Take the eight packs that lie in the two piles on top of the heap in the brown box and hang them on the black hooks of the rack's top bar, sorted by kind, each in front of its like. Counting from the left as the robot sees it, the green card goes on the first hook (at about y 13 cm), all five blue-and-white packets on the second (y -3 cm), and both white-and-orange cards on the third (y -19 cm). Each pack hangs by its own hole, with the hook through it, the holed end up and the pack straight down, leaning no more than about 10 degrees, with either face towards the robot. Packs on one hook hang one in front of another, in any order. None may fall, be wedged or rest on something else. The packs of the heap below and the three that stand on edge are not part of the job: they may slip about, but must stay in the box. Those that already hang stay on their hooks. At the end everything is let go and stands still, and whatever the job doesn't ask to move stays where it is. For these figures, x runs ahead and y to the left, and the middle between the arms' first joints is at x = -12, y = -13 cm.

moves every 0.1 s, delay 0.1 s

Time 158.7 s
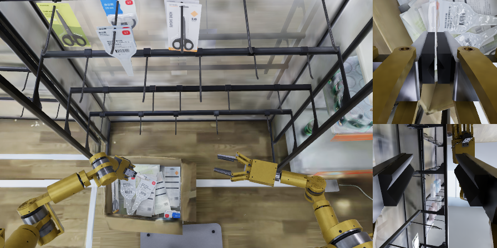C570 R531822332406520527472497404044e633788242 L440879333517598505454513412002e373778283

L500503499
L500503499
L500503499
L500503500
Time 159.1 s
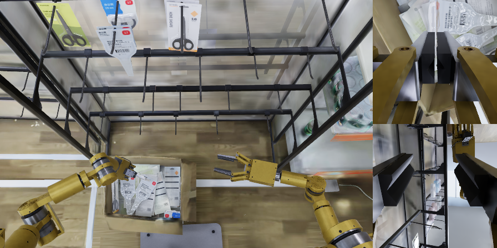C570 R531822332406520527472497404044e633788242 L440879333517598505454513412002e373778283

L500503500
L499503499
L500500500
L500500500
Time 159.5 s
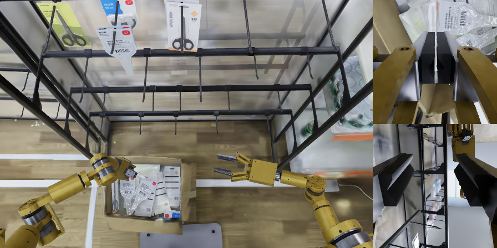C570 R531822332406520527472497404044e633788242 L440880333517598505454513412002e373778283

hold
hold
L502496498
L505492496
